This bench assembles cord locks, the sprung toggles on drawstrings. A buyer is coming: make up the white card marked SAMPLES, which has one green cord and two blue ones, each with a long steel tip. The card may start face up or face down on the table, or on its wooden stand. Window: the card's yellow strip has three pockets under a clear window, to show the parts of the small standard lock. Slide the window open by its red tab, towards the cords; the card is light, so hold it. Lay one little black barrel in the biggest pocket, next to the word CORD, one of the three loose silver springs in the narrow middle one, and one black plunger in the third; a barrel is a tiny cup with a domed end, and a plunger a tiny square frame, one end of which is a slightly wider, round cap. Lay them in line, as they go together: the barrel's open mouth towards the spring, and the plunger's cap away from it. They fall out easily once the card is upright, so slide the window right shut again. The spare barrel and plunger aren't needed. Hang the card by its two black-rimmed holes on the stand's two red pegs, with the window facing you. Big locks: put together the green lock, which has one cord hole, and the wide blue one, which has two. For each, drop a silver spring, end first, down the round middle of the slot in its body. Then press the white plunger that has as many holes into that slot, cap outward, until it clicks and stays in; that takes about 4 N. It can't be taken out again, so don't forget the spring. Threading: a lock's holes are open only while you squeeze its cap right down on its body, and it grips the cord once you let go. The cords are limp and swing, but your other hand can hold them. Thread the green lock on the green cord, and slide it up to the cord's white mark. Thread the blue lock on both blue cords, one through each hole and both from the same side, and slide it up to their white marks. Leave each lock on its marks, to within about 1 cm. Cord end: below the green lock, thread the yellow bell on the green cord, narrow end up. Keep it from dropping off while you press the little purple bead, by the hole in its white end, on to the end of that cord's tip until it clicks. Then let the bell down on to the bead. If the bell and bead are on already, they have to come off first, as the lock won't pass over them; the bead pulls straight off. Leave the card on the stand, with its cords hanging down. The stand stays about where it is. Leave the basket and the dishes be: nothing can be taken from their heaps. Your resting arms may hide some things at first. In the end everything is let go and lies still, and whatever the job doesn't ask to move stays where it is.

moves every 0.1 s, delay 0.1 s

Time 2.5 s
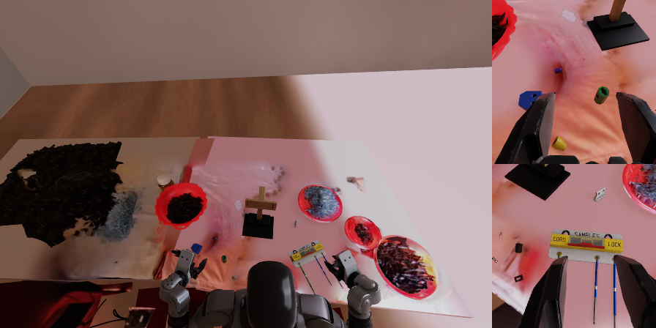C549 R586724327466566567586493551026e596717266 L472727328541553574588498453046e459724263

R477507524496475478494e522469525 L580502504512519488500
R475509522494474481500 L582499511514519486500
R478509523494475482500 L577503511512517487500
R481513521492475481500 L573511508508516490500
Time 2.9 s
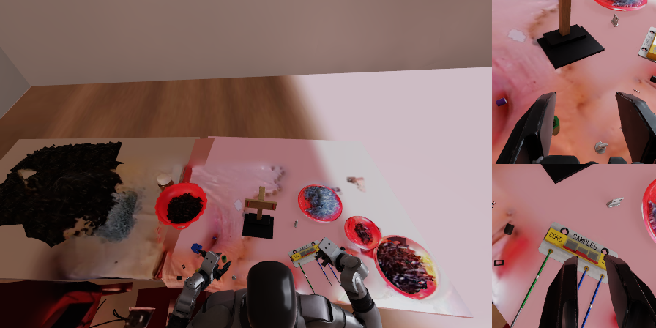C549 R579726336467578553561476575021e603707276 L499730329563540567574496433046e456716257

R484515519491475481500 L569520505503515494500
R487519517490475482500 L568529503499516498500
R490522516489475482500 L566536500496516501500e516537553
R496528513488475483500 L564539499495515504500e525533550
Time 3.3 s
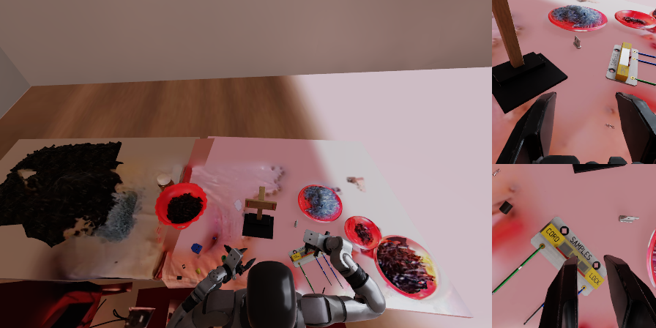C549 R573729343471589535528473592021e604699290 L523736333576532557561496421046e458726274

R502532511487475483500 L563541499494515506500
R510538507486473486500 L562542500495514507500
R515541504486472489500 L560545501495514510500
R524545499487472494500 L557542503498513510500
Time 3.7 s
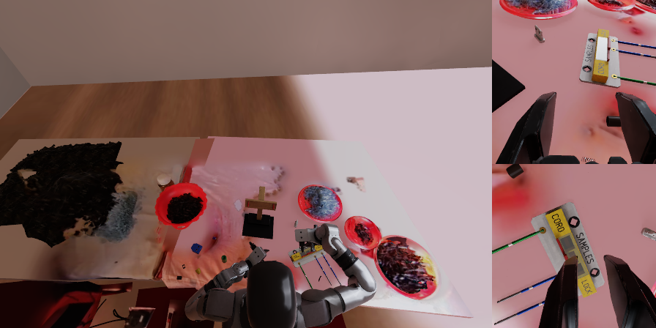C549 R574742346478597510494489599021e601699300 L545749335581540542547496412046e470735290

R528546497489473498500e490509515 L553542503499512511500
R526535497493479501500e492505512 L541532502500509509500
R521525497496485503500 L532522502501507506500
R508511499499492504500 L517510501502504503500
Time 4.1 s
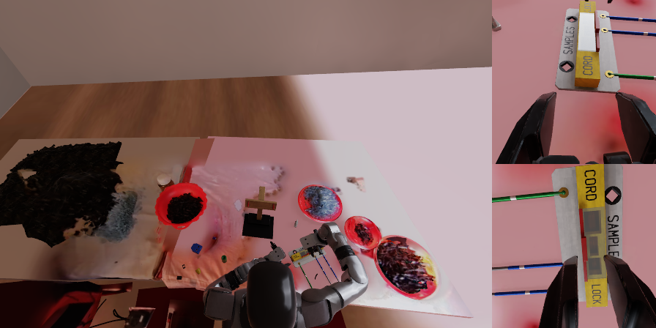C549 R583758344480598491468502595021e598702304 L559762337580551533538499408046e482737299

R502500503501496502500 L510501499502503500500
R499495506 L505495499502502499500
R498494506 L506492500502502498500
R498494507503500501500 L505492500502502498500
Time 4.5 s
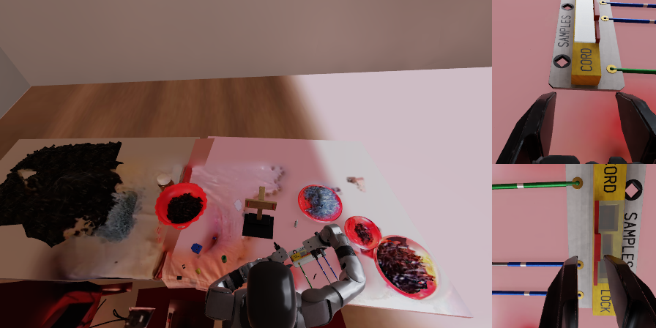C549 R584759343479597489466503594021e597703304 L560764336579552532537500407046e484737300

R498494507503500501500 L505492500502502498500
R498494506503500501500 L506491500502502498500
R499494506 L506491500502501498500
R499494506 L505492500502501498500
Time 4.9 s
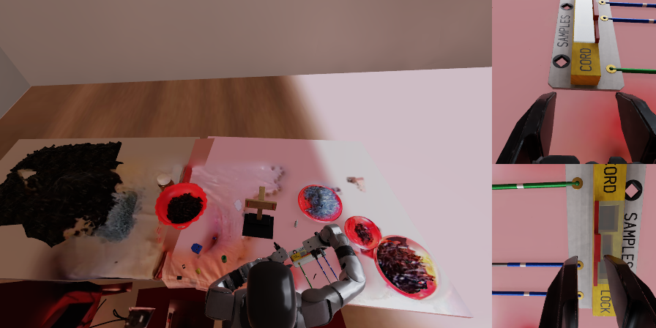C549 R584759343479597490465502594021e597703305 L560764336579552531537500407046e484737300

R499494506 L505492500502501498500
R499494506 L506492499502502498500
R499494506 L506492499502502498500
R499494506 L506492499502502498500
R499494506 L505491500502501498500
R499494506 L505491500502501498500
R499495504 L505493500502501498500
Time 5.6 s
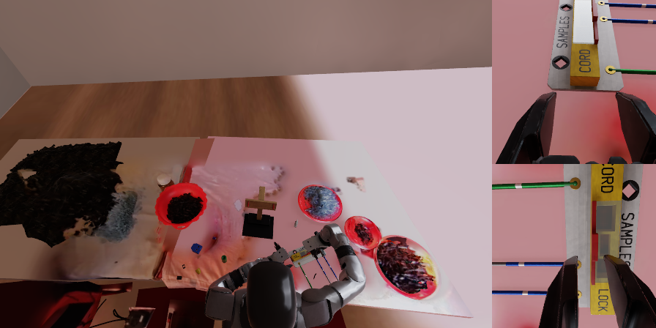C549 R584759344479597491465501594021e597703305 L561764336579552531537500407046e484737300

R500497502 L504494500
R499498502 L504494500
R499498501 L504494500
R499498501 L504494500
R499498502 L504494500
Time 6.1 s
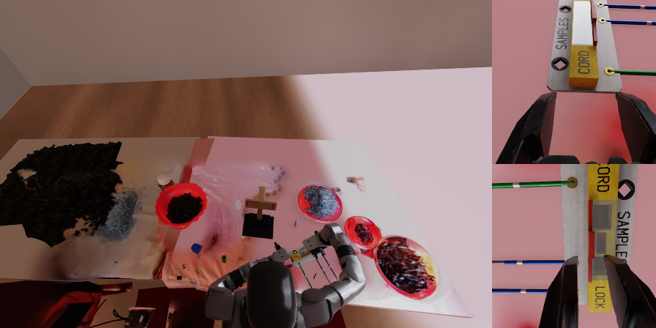C549 R584758344479597491465501594021e597703305 L561764336579552531537500407046e484737300

R500499501 L504494500
R500499501 L504494500
R499499501 L503495500
R499499501 L502496500
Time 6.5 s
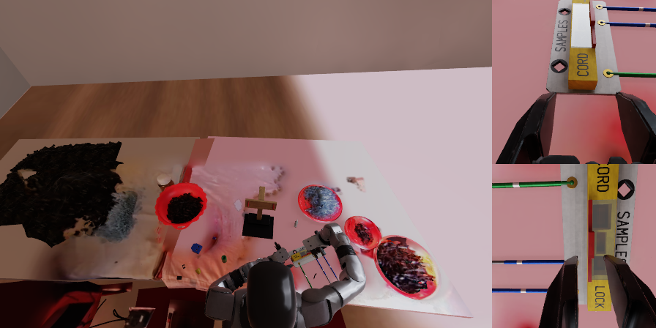C549 R584758344479597491466501594021e597703305 L561763336580551531536500407046e484737300

L501498500
R499499501
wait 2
R498504501 L506502503
R497509500500500501500 L511506506
R497513499 L514512509500500501500
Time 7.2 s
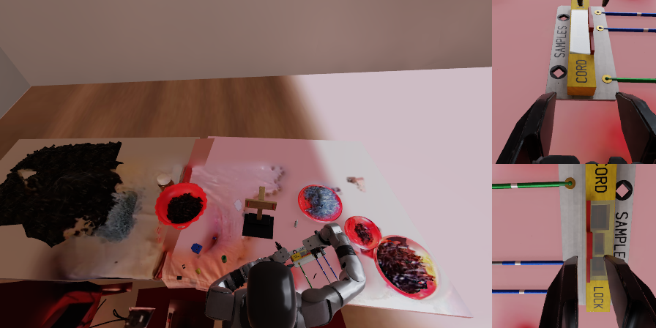C549 R583759345477597493466499594021e597704305 L564763337581550532536501407046e486737301

R498516497 L515514509
R500513496 L511512506
R500510496 L508508503
R501506497 L503505501
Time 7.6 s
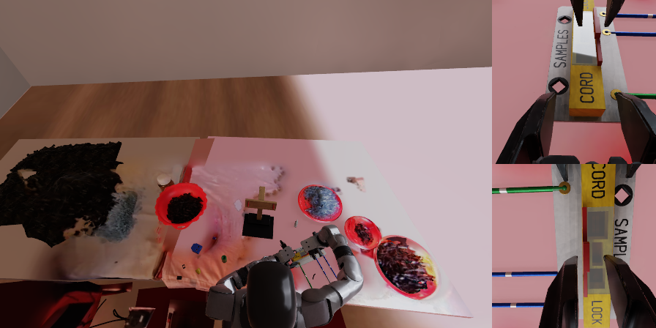C549 R582762345476597493466499594021e596705305 L568766340580551532537501407046e491737303

R501505498 L501502500
R501504497
R501503498
R500503498
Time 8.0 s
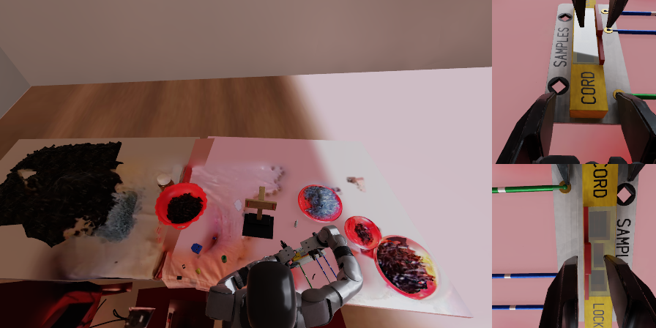C549 R582763345476597493466499594021e596705305 L568767340580551532537501407046e491736303

R501503497
R501502498
R501502498e500496502
R501502498
R500502498
R500502498
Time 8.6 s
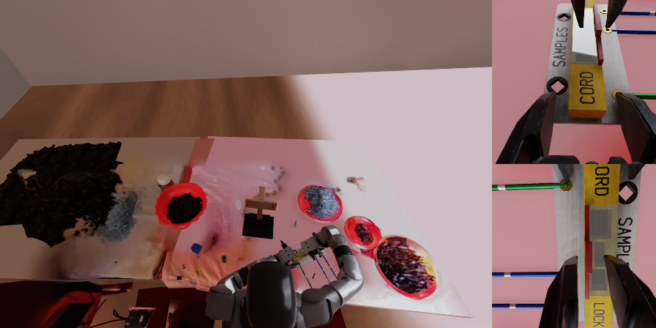C549 R582763344477597492466500594021e596705306 L568767340580551532536501407046e491736303

hold
hold
hold
R500500499500499500480 L500500501500500501468
R500500499500500500480 L500500501500500501468
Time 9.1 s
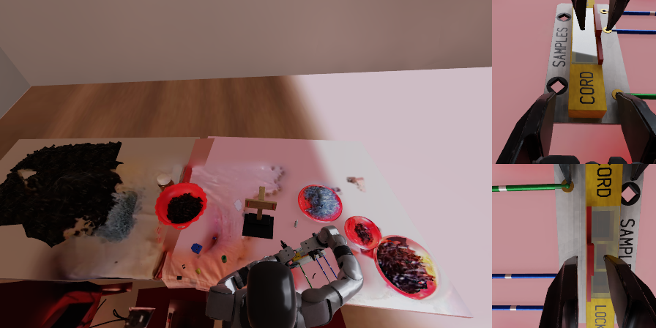C549 R582764344477597492466500594008e596705306 L568767340580551532536501407033e492736303

R501500499500500500492 L500501500500500501481
L500501499500500500489
L500501499500500500489
L500501499500500500489
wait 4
R501500497
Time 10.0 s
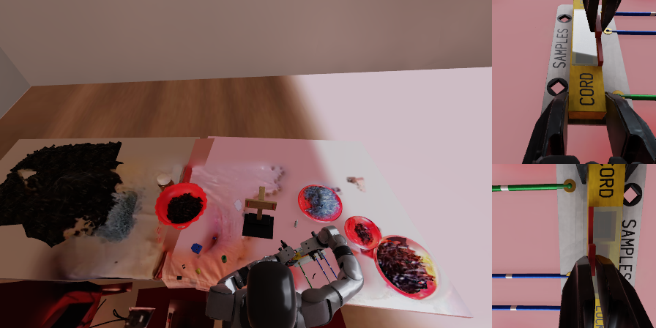C549 R582764344477597492465500594005e597704305 L568767340580551532536502407026e492736303

R503500494
R504500490
R505500488
R504500489
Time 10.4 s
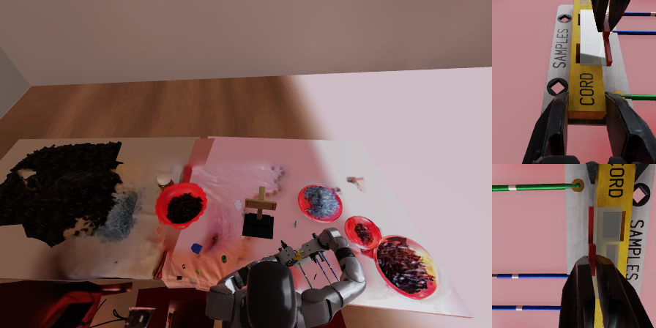C549 R583764341477597492465499594005e598704303 L569767340580550532536502407026e492736303

R503500491
R502500494
R501500496
hold
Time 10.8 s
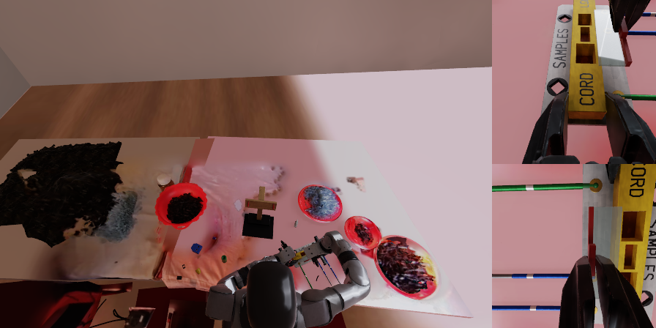C549 R584764338477597492465500594005e600703301 L569766340580550532536502407026e492736303

hold
hold
hold
R500500500500500500517 L499501500500500501521
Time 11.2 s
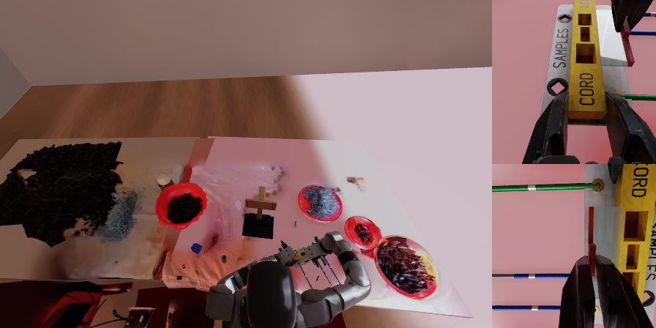C549 R584764338477597492465500594005e600703300 L569766340580550532536502407026e492736303

R500500500500500500517 L500501500500500501521
R500500500500500500513 L501499500500500500514
hold
hold
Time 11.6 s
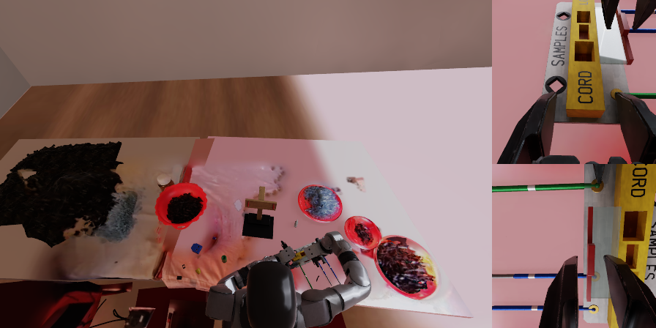C549 R584763338477597492466499594021e600702300 L569767339580551531536501407045e491736303

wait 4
R502492501 L493495498
R504485502 L486491495
R493476501500491501500 L471479491501494498500
R480471499501483501500 L461470488501489497500
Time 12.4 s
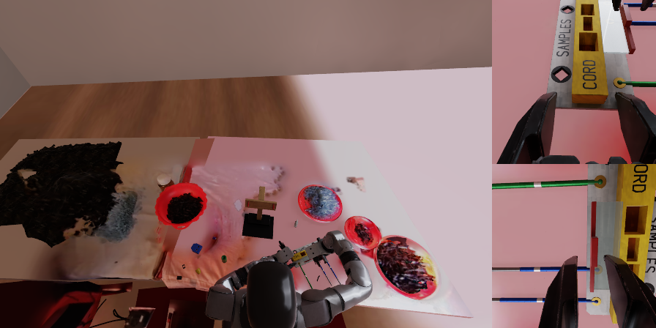C549 R585760338478597491464501593021e600701300 L563766338578553534538502408045e486737299

R468474495503474501500 L450463488503482496500
R462478492503470501500 L443461490504477496500
R460484492504468500500 L438466492504475496500
R461488492505467499500 L434473494504476498500
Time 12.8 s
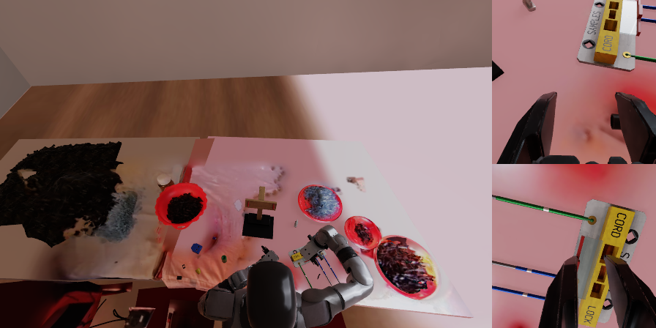C549 R573751337480597487436497577021e600698303 L542756334567551554561503421045e474737286

R461494492505466499500e491495517 L433487495501480500500e470483450
R463497492506467499500e489495519 L434496496500484500500e471476453
R464502490506467498500 L437509500497490501500
R464507488505467498500 L441517503497495503500
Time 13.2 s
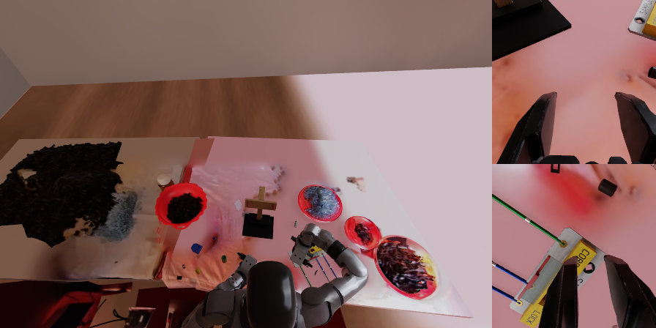C549 R559749335486598488411494546021e596698309 L517757332552555565577503436045e463731271

R464509492507467498500 L457519503495499501500
R465511493508467498500 L469518502495501501500
R467514493508468497500e475502523 L485509501
R467516494509468497500e471501523 L493504499
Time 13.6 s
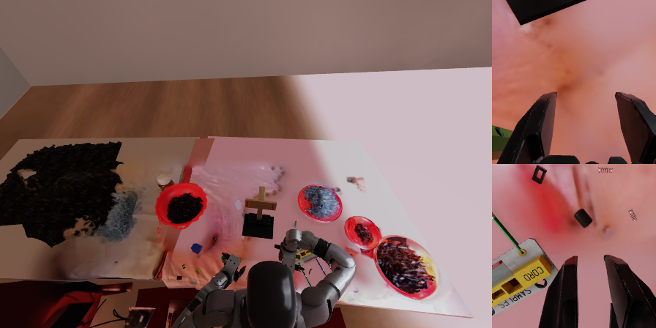C549 R545752332492599492401492508021e588701316 L505764334550560562577501436045e458726267

R469521493508469496500 L498500498
R470523492507470496500 L499501498
R478518497507476497500 L499501498
R485514499506482497500 L499501498
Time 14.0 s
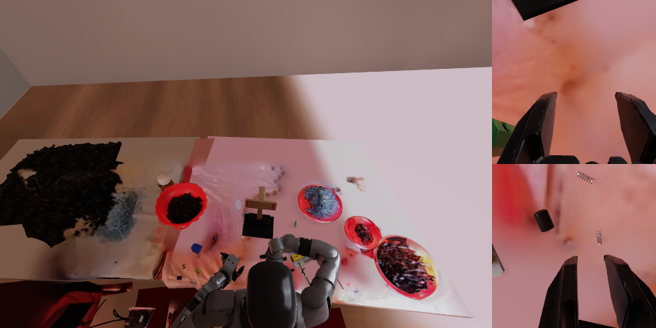C549 R534759329496600498404495472021e579703322 L505764334550560562577501436045e457725267

R493508501504490498500 L499500498
R496503501503495499500e493495505 L499500498
R499500502e497493503 L500500498
L499500498
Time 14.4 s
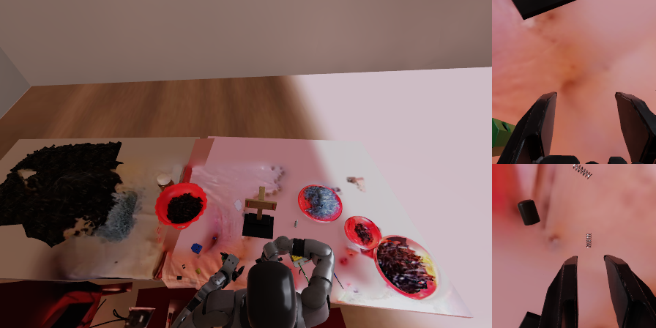C549 R532760330498600501406499465021e575704323 L505764334551560562577501436045e457725267

R498501499 L499500498
R498500500 L499500498
R498500500 L499500498
R498500500 L499500498
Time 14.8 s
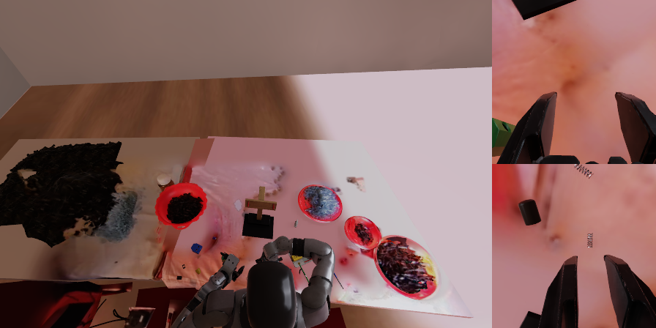C549 R532761329498600501406499465021e575703323 L505764334551560562577501436045e457725267

R498500500
R498500500
R498499500
R498499500
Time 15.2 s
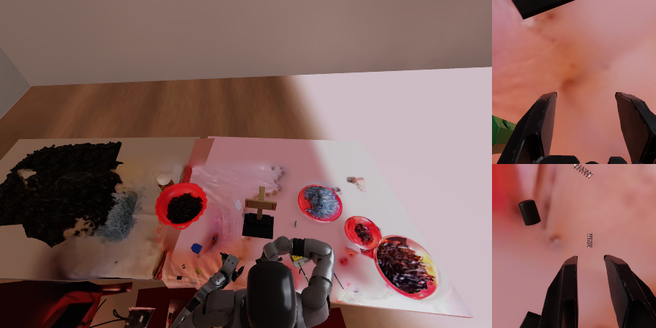C549 R532761329498600501407498465021e575704323 L505764333551560562577500436045e457725267

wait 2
R498507501
R499514500
R500521501
R501523501
R501518500
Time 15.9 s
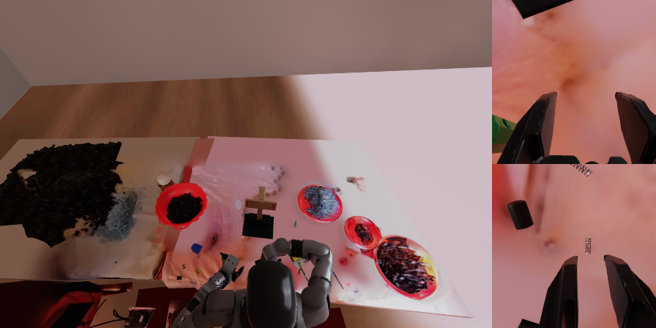C549 R531766329497600501407498464021e574706323 L505764333551560562577500436045e457725267

R502512500
R501507500
R500504499
R500502498
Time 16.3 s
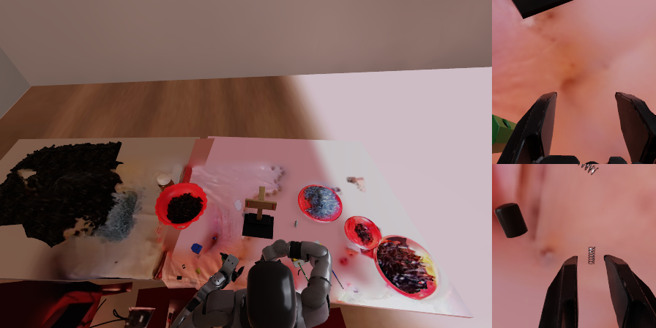C549 R532769330498600502407499464021e573707323 L505764333551560562577500436045e457725267

R501502498
R501502498
R500502498
R500501498
R500501498
R500501498
R500501498
R500501498
R500501498
R500501498
R500501498499499500479
R500501498499499500479
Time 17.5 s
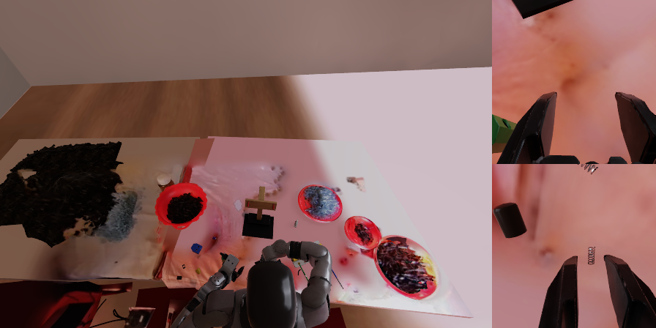C549 R532769330498600502407499464009e573707323 L505764333551560562577500436045e457725267

R501501499500499500491
R501501500500500500495
R501501499500500500495
R501501499500500500495
hold
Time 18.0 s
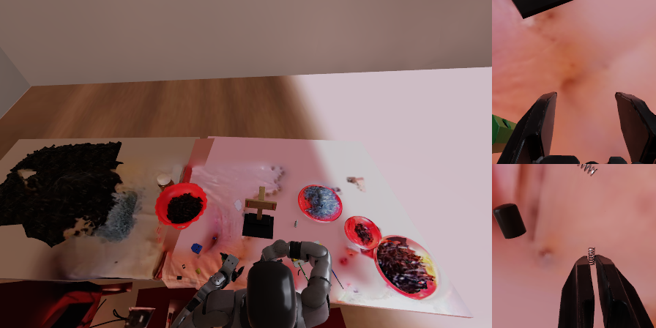C549 R532769330498600502407499463006e573707323 L505764333551560562577500436045e457725267

hold
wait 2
R501494499
R501487499
R504470503498507500495
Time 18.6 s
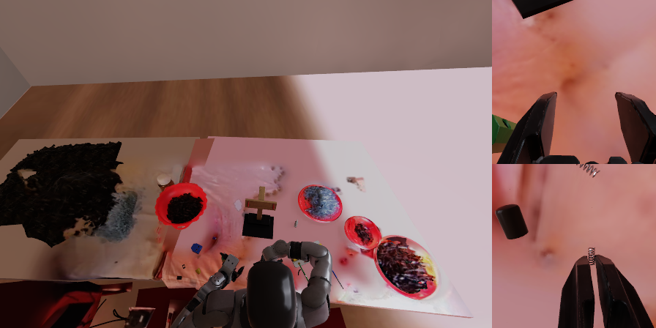C549 R532768329498600502407499463005e575706322 L505764333551560562577500436045e457725267

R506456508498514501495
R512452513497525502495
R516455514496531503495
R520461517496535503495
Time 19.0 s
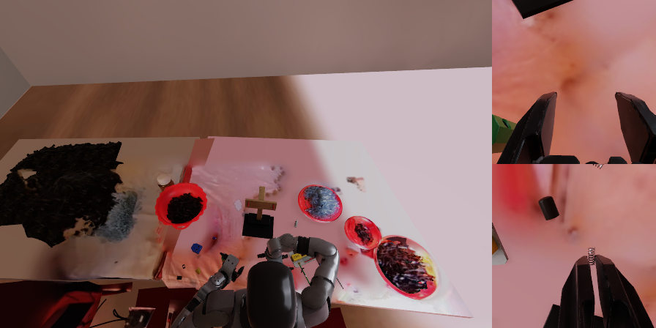C549 R539754334499600500401499488005e581699322 L505764333551560562577500436045e457725267

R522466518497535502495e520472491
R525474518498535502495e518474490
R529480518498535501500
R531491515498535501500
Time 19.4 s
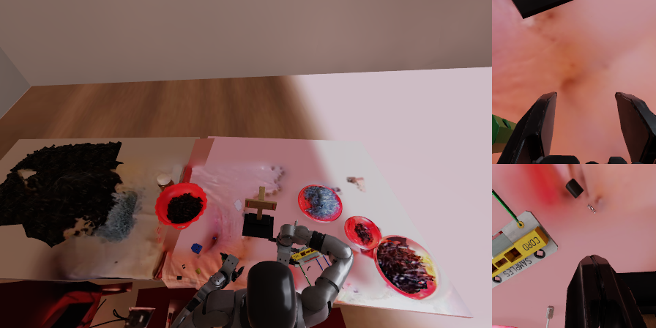C549 R550745340498600498405499530000e588691318 L505764333551560562577500436045e457725267

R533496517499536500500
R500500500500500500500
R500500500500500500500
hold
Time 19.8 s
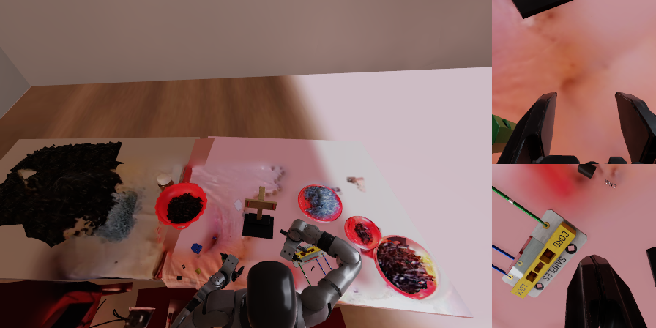C549 R553745340498600496410500545000e592690315 L505764333551560562577500436045e457725267

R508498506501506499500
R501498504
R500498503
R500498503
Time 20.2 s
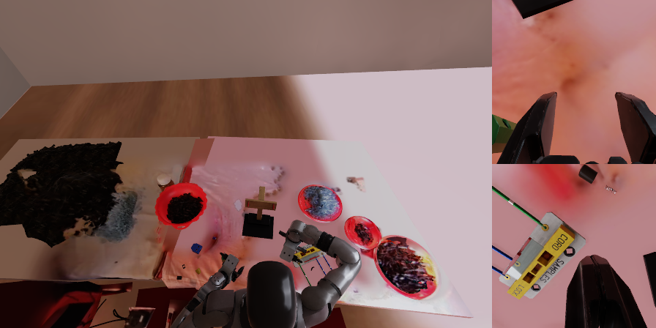C549 R556745341499600497413501549000e591690315 L505764333551560562577500436045e457725267

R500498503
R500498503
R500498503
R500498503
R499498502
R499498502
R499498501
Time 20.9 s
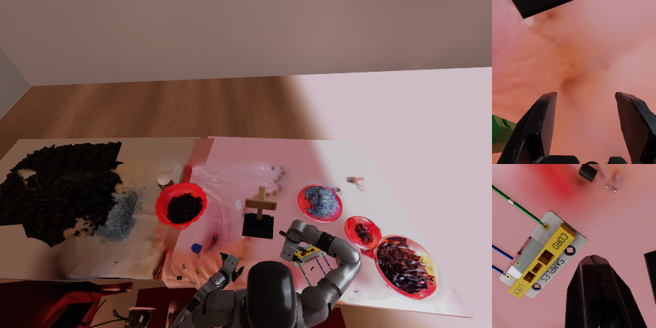C549 R556744341499600497413501550000e592690315 L505764333551560562577500436045e457725267

R499498501
R499499501e500500500
R500500500e500500500
Re500500500
Re500500500
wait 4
R500500500501494500521
R499501500503488501521
R498503500505479501515
R497504499506473501500
R496507497505469501500
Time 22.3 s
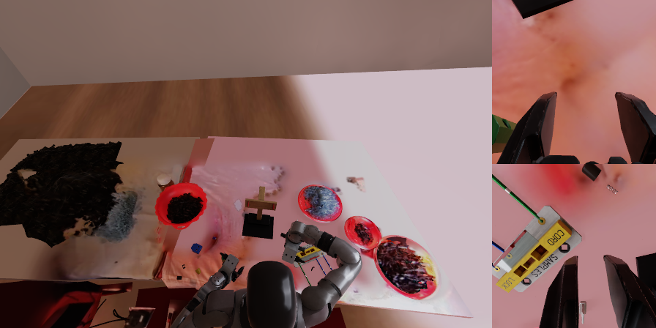C549 R555745342497600502405497531020e591690315 L505764333551560562577500436045e457725267

R494510495504468500500e495499505
R492514494503468500500e492501507
R490516494502468499500
R488519492501469498500
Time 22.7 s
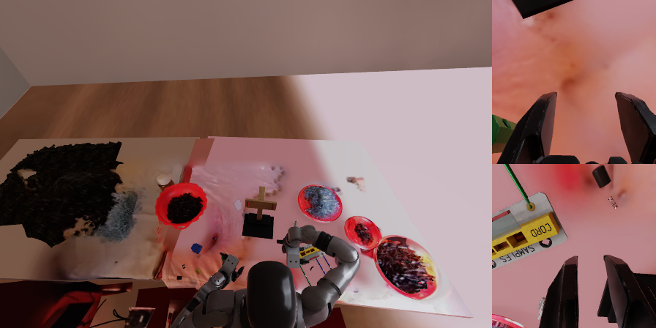C549 R551749340494600505400495493020e589691317 L505764333551560562577500436045e457725267

R487521492500469498500
R486524490499470497500
R486526490499471496500
R490522491499477496500
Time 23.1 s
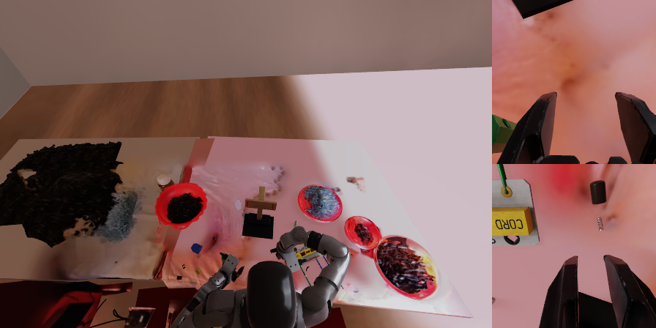C549 R544756336494600502410496457020e584695321 L505764333551560562577500436045e457725267

R493517494499483496500
R498510497499491497500
R500505498499496498500
R502502499
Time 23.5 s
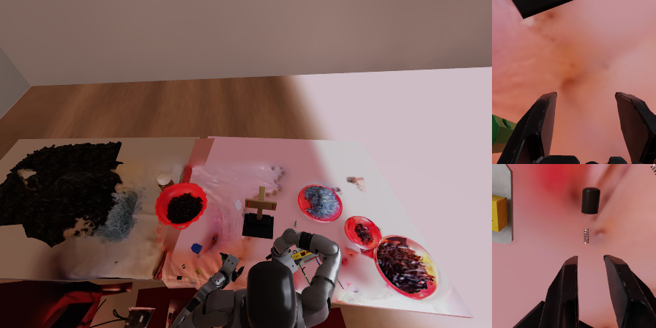C549 R542760335497600501416498445020e580697323 L505764333551560562577500436045e457725267

R501502498
R501501498
R500501498
R501501498
R501501499
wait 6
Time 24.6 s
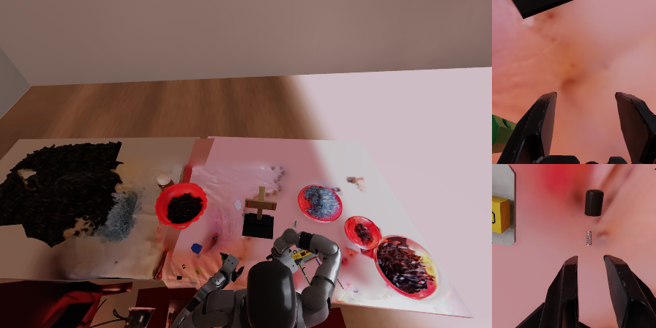C549 R542761335497600501417498445020e579698323 L505764333551560562577500436045e457725267

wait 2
R500508500
R499515500
R500521500
R501522501
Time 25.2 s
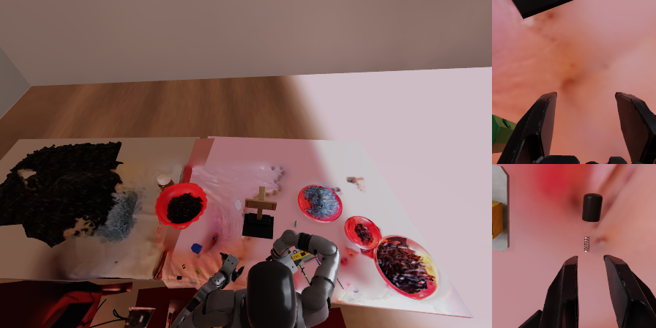C549 R542765334497600500417498444020e579700323 L505764333551560562577500436045e457725267

R501517501
R501512502
R501506501
R501504500
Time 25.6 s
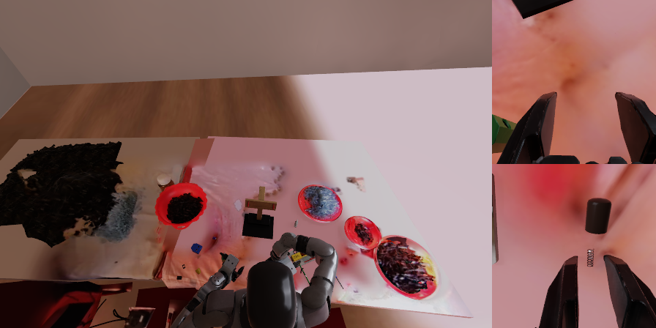C549 R542769335498600501417498444020e578703322 L505764333551560562577500436045e457725267

R500503499
R500503499
R500503499
R500503499
R500503499
R500503499
R500503499
R500503499
R500503499
R500503499
R500503499
R500503499500500500480
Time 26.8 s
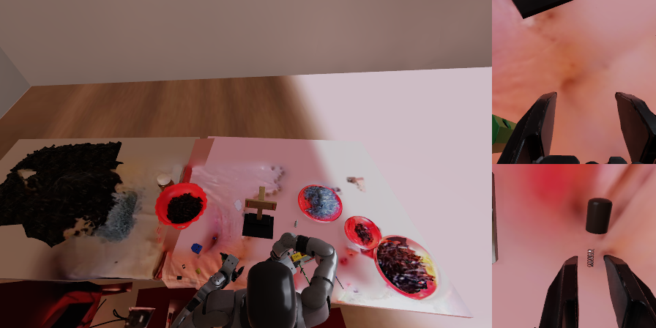C549 R542769335497600501417498444020e578703322 L505764333551560562577500436045e457725267

R500503499500500500480
R501503498500500500491
R501503498500500500495
R501503499500501500495
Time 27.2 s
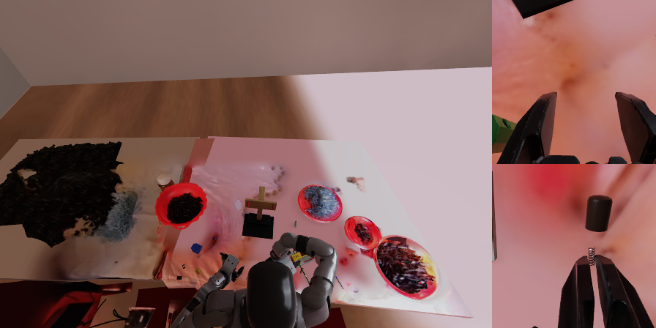C549 R542769335497600501418498443006e578703322 L505764333551560562577500436045e457725267

R502503499500501500495
R502503499
R502503499
R502503499
R502503499
R502496499
R502489499
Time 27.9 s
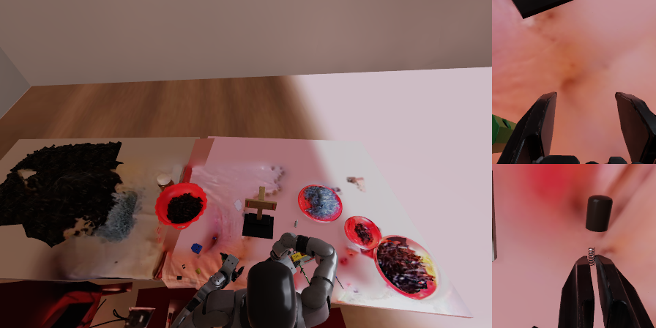C549 R542769335497600501417498444006e578702322 L505764333551560562577500436045e457725267

R501478501500508501495
R498470504499515504495
R500474509499525506495
R501480512500531508495
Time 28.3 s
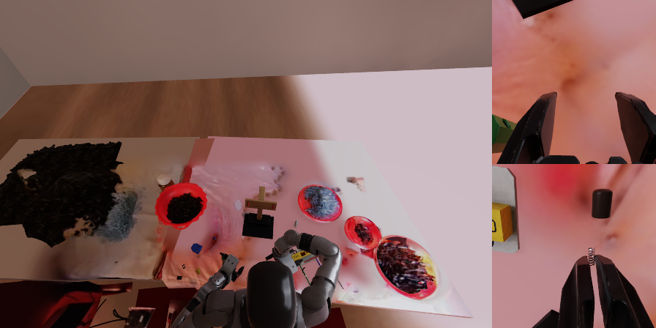C549 R544761337496600502410498457006e582699321 L505764333551560562577500436045e457725267

R505484515500535507495
R508486516500536507495
R513488516499536506495
R517490516499536505495
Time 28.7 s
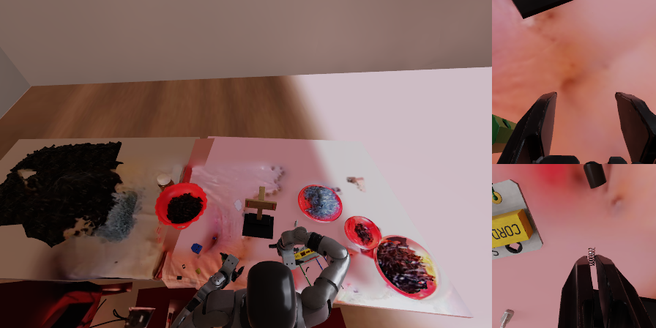C549 R548756343491599506400492497006e587696318 L505764333551560562577500436045e457725267

R520491515499536503495
R523493514499537502495
R527495512498537502495
R530497510498537501495
